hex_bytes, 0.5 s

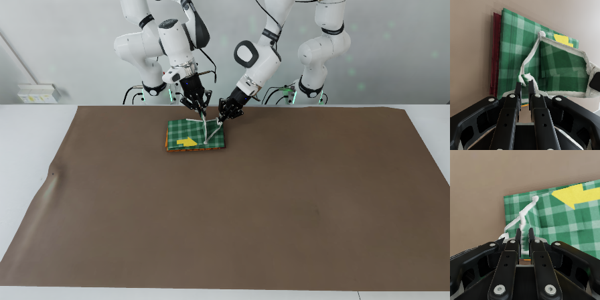R -86 745 719, 29 90 -31, -95 32 3, 12. L -14 809 742, -61 72 -32, -73 -67 -14, 12. Camera 879, 0 81 59, 100 -1 0

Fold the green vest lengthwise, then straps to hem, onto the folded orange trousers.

7DC7E08627FD7F2808FFF7FF7988228157F480FFFF
